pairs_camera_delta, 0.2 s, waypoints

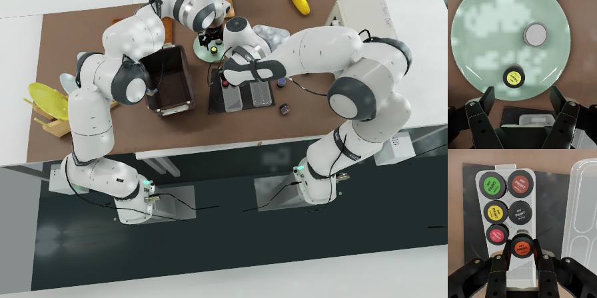R 46 -300 1158, 0 28 96, 99 -10 3, 34. L -34 -470 1200, 6 27 96, 98 -18 -1, 77. Camera 1086, -1 -28 -96

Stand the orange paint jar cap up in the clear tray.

R: position x=+1 y=-9 z=+11 rotation rx=-0.4 ry=-0.3 rz=-2.4 grip=-34 | L: position x=-12 y=-2 z=+28 rotation rx=-0.5 ry=-1.9 rz=+2.4 grip=+1
